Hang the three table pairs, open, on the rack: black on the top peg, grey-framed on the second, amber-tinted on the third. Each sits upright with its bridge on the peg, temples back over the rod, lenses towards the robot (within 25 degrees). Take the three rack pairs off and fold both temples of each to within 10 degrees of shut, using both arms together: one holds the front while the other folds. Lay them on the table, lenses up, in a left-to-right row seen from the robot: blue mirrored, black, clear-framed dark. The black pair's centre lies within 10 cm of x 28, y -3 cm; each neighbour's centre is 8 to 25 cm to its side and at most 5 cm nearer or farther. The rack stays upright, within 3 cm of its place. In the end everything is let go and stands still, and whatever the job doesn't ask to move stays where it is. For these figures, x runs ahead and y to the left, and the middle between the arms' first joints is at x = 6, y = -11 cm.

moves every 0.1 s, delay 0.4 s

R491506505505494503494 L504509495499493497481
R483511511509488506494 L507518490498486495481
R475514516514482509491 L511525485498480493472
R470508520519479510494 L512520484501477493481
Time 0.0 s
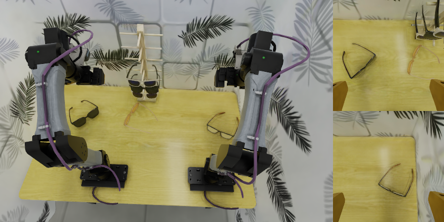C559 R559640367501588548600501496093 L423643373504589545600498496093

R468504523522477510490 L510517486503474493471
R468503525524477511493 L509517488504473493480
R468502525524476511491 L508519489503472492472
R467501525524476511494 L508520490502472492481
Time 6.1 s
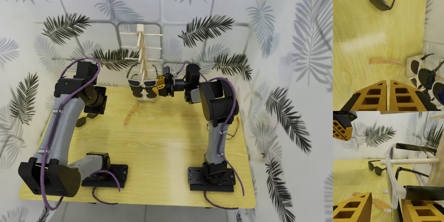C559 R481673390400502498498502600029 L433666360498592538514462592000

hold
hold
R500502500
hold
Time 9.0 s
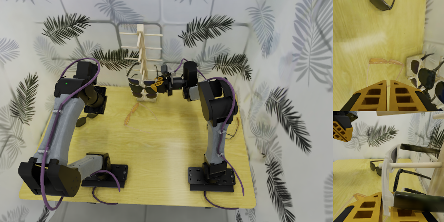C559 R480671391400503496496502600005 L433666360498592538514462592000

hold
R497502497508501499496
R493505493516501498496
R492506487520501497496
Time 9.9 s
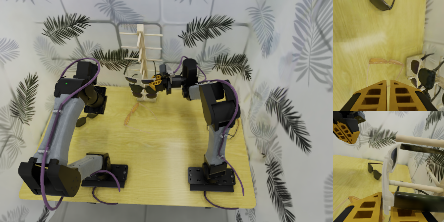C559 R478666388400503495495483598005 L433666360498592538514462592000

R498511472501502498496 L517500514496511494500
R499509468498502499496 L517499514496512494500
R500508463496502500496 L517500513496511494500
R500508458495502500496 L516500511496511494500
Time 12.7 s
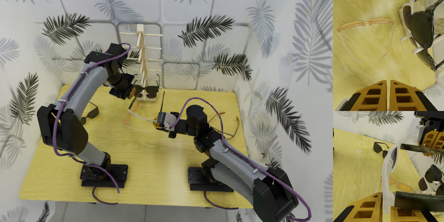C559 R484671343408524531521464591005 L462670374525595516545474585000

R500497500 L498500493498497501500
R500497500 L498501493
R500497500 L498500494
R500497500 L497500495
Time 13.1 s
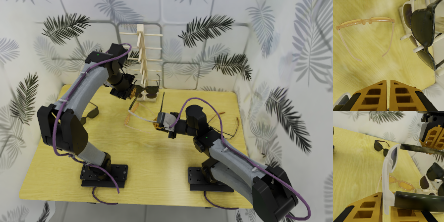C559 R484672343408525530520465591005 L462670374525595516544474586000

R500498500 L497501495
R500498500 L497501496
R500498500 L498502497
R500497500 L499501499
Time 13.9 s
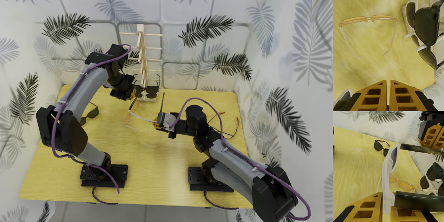C559 R484672343408525530520465591005 L462669372525596515542475587000

hold
hold
hold
L512498492
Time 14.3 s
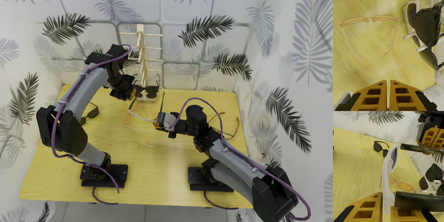C559 R484672343408524531521464591005 L462670372525596515542475587000

L524496484
L525495483
L524495480
L523497478500496499500
L518498481500496500500
L516499477500496499500
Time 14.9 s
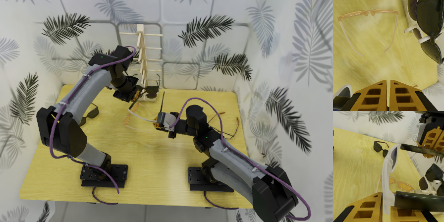C559 R484672343408524531521464591005 L467669369525596514545475586000

L514501474500495500500
L510502480500496500500
L506502490499496499500
R501499502 L501505497497497500500
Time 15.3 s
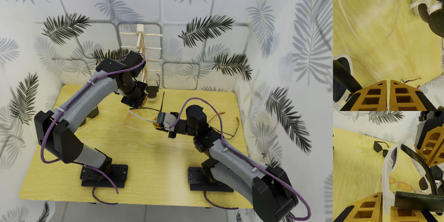C559 R484672343408524531521464591005 L476667360525596514546475585000

R501499502 L506490499495499495500
R501498502 L511474499493502491500
R500498502 L524468500492503488500
L538471500491504486500
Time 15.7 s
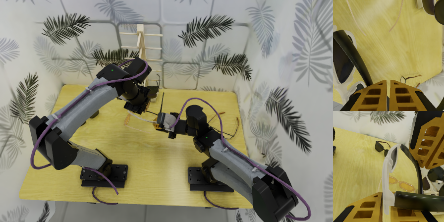C559 R484672342408525529519465592005 L478666356525595517544473586000

L541482499490504488500
L546488497489504489500
L550488497490504488500
L550488498491503488500
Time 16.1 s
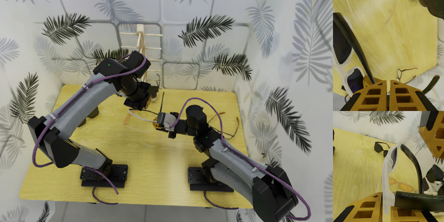C559 R484671342408524530520464591005 L482659356532594516543471586000

L541502503492502490500
L533514508494501492500
L516521513497500495500
L502525515499500497500
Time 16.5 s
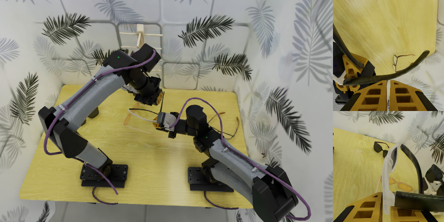C559 R484671343408524530520464591005 L493655356540591508544473586000

L486522514501499501500
L474515513504499503500
L477505511506499502500
L476500509509500504500
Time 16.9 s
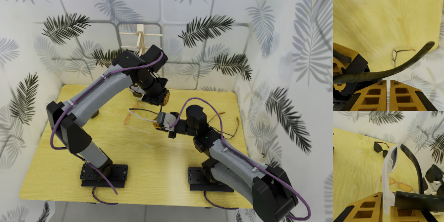C559 R484671343408524530520464591005 L498660356541591503544477587000

L476501508510499506500
L474505507509499509500
L475506507507498509500
L480506505506499507500
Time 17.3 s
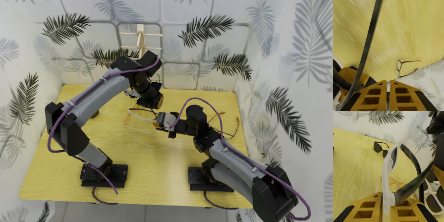C559 R484671343408524530520464591005 L491664357537593504542479588000

L483506503504499505500
L485505501503500504500
L488504501503500503500
L488504500502500502500
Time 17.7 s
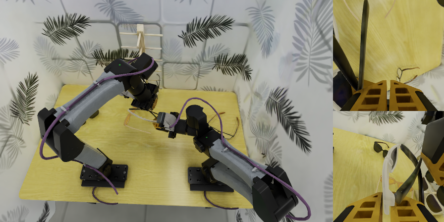C559 R484671343408524530520464591005 L485665357531595511543476587000

L489505500502500502500
R500498500 L490505500
R500497500 L492505501
R500496500 L493505502
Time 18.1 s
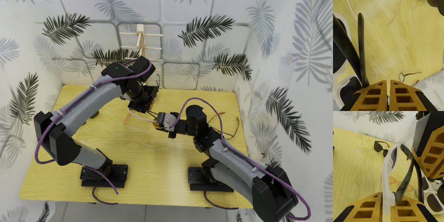C559 R484672343408525530520464591005 L482666355527595513543476587000

R500496500 L494505502
R500496500 L494505502
R499496500 L494505502
R499496500 L494505502
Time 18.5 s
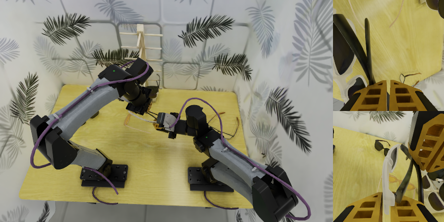C559 R484673342408526530520465592005 L480667355527595515542474587000

R500496501 L495504502
R500496501 L497503501
R500496501 L498503500
R499496500 L498503499
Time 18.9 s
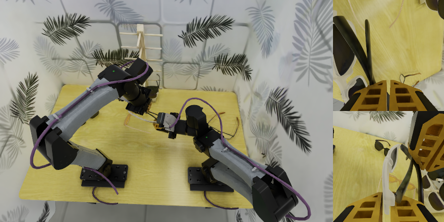C559 R484673342408526530520465592005 L480667355527595516542474587000

R499496501 L499503499
R499496501 L499502499
R500496501 L499502499
R500496501 L499502499
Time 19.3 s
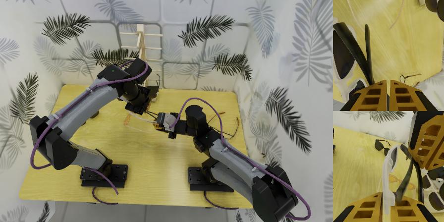C559 R484673342408526530520465592005 L479667355527595516543474586000

R499496501 L499502499
R499496500 L499502500
R499496500 L499502499
R500496501 L499502499
R500496501 L499502499
R500496501 L499502499
R499496501 L499502499
R499496501 L495487499499499501514
R500496501 L492473498500499501506
R500497501 L490467497
R501502501489504503496 L487476495501499495507
R502511500476506504496 L486487495504499489512
R502514499455510511496 L485497493506500484522
R502513500441514516496 L487502488507501479516
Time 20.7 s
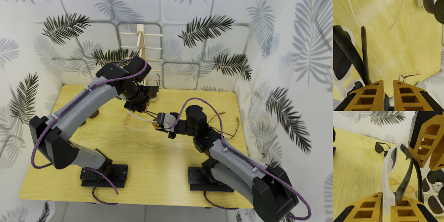C559 R484670342407522529520463591005 L478664355526595516542474587005

R503511504431518520496 L491506487507503477524
R503511503426519522496 L497505492509504474517
R503508506426522523496 L499505492509505474524
R503511504424520522496 L504498498513505472516
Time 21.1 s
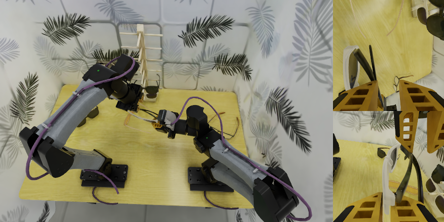C559 R483669341406520528524482595005 L470663355529593522535468588024

R503514503441515515496 L510485506515506476508
R504515503461511508496 L513485507515506480509
R504515504476507502496 L516487507514507482509
R504518501483504498496 L516486510515506483505
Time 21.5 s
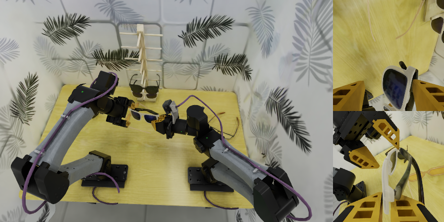C559 R483668341406519528534548581005 L462672349542587524525463590056

R503519500487503496496 L518481513516506485500
R502519499488502496496 L520478516516506487500
R502519498490501495496 L521479516516506488500
R502518497491500495496 L521480515515505489500
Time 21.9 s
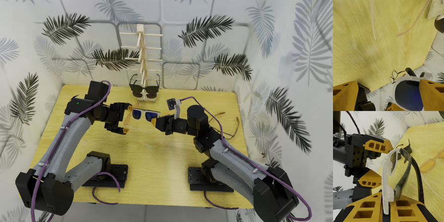C559 R483667343406517531533575558005 L461677347551582526519460589068

R501516496493499496496 L521479515514505489500
R501513496495499496496 L521478515514504489500
R501509497496499497496 L519476515513503489500
R500506497497499498496 L517475514513503490500
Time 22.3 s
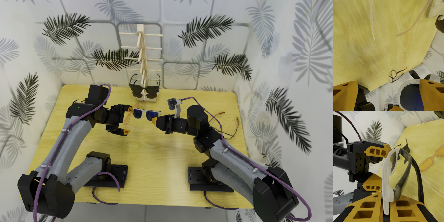C559 R484668343407519532534578553005 L462680348554580527518457588068

R500503498 L516473514513503490500
L515473514513503490500
L515474513512503491500
L515474512512503491500
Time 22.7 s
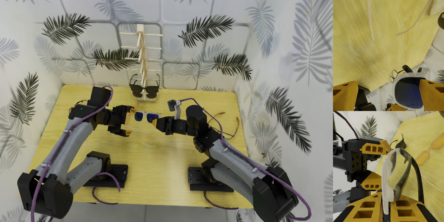C559 R484671343408524531537579548005 L463682348555579528519456588068

L514476511511503491500
L511479511510502493500
L508484510507502495500
L505488507505501497500
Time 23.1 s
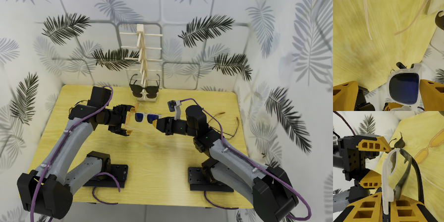C559 R484672343408525531538579548005 L464681349556577529519454587068

L502491505504501498500
L501495504
L500498502
hold
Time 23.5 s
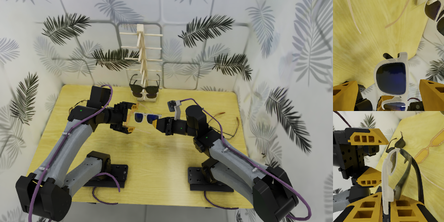C559 R484672342408525531537579548005 L467677350561572533517447583068

hold
hold
hold
hold
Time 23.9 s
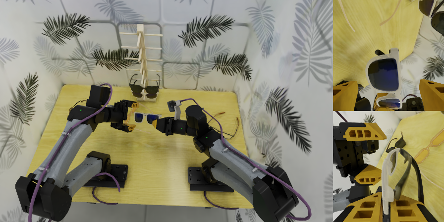C559 R484672342408525530537579548005 L468675352563570535517444581068

L502505501
L505509501
L507511502
L505513501
L502518501497497502500
L501521501496497503500
L501522501496497503500
L501522502497497504500
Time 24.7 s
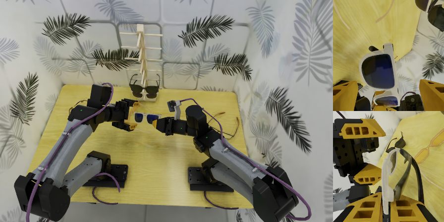C559 R484672342408525530537579548005 L470674352565568535518441579068

L501521502497497504500
L499519502497496504500
L498518501497497503500
R499498499 L498517500497497503500
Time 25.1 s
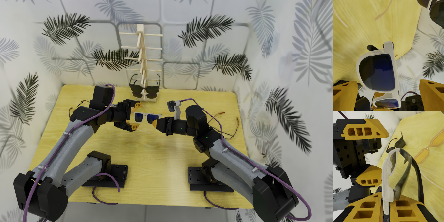C559 R484672342408525530537579548005 L472675352565567535518441579068

R499498499 L497517500497498503500
R499498499 L497517499497498503500
R499498499 L497517499497498503500
R499497499 L497515499497498503500
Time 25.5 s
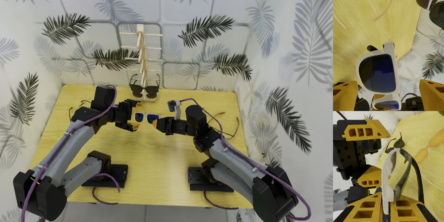C559 R484672343408525531538579548005 L472676353565567536517441579068

R499494499502499502496 L497512499497498503500
R498493500503499502496 L497509499497498503500
R498492500503499503496 L497508499498499503500
R498492500503499503496 L496507499498499503500
